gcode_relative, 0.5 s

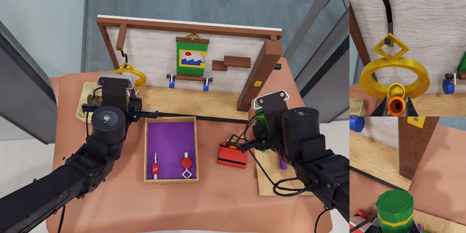R 361 -219 151, 66 13 -74, 26 -96 7, 26. L 449 105 184, 92 -13 -37, -14 -99 0, 16. Camera 126 -3 813, 37 0 -93, -3 -100 -1

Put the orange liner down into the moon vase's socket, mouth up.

T1 G91 G1 X0.0 Y0.0 Z0.0 A0.0 B0.0 C0.0 S0.0
T2 G91 G1 X2.9 Y2.0 Z1.0 A-0.2 B-0.3 C0.3 S0.0
